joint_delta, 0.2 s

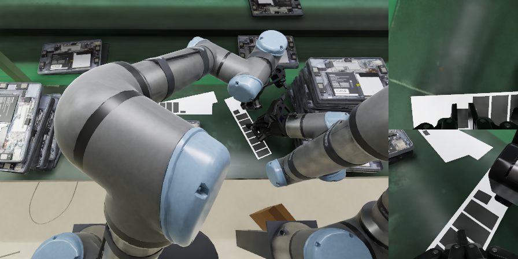R joints -76 -117 -150 30 118 -37, 414 -209 16, 35 57 -74, 86 -52 0, 0. L joints -124 -127 -85 -59 90 35, 492 -194 39, 0 0 -100, -94 -35 0, 16. Camera 66 17 761, 41 -2 -91, -2 -100 1

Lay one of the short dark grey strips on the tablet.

L501502498501500499484
